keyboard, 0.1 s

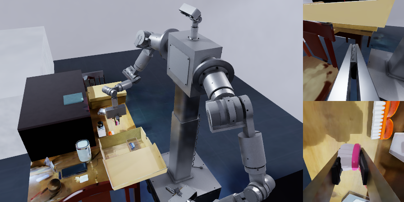R -291 1249 1495, 1 100 0, -93 1 -38, 22. L 102 1265 874, -66 24 71, 73 0 68, 0. Base. Camera 1333, 0 56 83, 100 0 0

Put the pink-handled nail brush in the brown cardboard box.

R> d8 r17 s21 q1 x5 B 0 0 -0.1
